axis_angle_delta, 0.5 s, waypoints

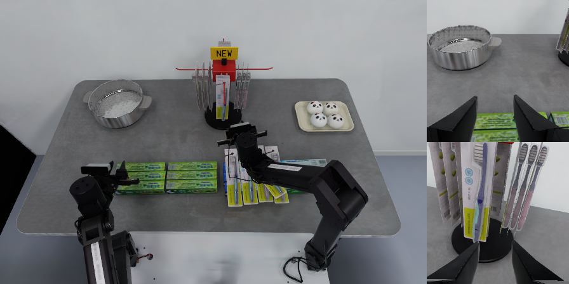R 425 -58 173, 96 15 -23, 18 -98 10, 30. L 236 329 208, 94 0 -35, 1 -100 0, 33. Camera -153 3 918, 56 3 -83, 2 -100 -2

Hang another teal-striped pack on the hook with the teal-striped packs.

right position: -7.5 -5.6 -2.2; rotation: -0.24 0.93 0.28 34.7; gripper: 2.9
left position: 0.0 0.0 0.0; rotation: 0.21 -0.86 -0.47 0.1; gripper: 3.4
